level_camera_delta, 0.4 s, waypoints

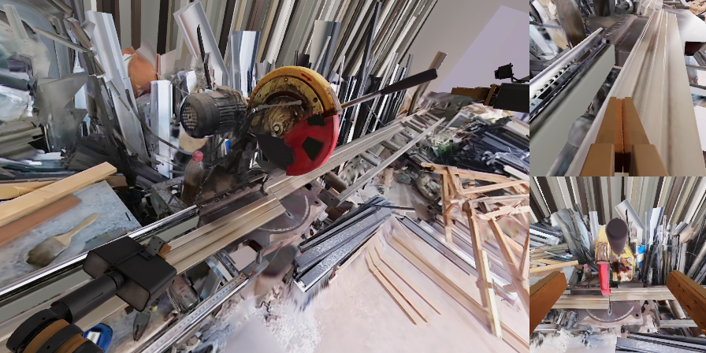R 456 38 534, -68 35 64, 69 0 73, 72. L -56 549 362, 38 42 83, 91 2 -42, 0. Base. Head -30 42. Camera 677, 20 58 79, 94 -33 0

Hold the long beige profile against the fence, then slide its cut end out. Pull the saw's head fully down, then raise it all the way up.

R524502478500500500501 L527500472500500500500 B500500500 E500499
